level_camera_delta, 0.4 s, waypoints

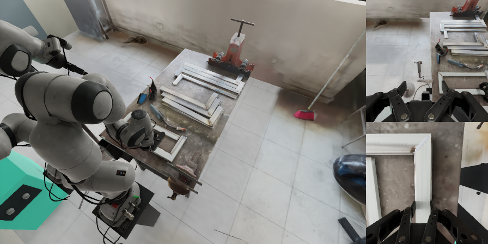R -207 946 455, 0 100 0, -49 0 -87, 39. L -549 559 708, 25 86 44, 87 0 -49, 89. Camera 971, 0 83 56, 100 0 0

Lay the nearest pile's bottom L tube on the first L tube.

R499501498499500500515
